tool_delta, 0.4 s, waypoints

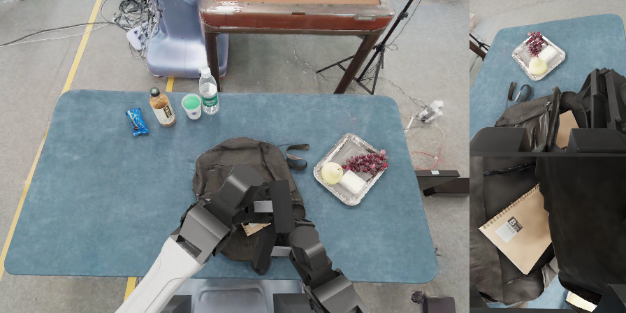R 165 702 93, -23 72 65, 24 -61 76, 45. L 75 612 137, 71 65 27, 12 27 -96, 8. Camera 878, 0 92 38, 100 0 0

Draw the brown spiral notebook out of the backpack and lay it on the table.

R504470533509497463499 L500501502500500500495
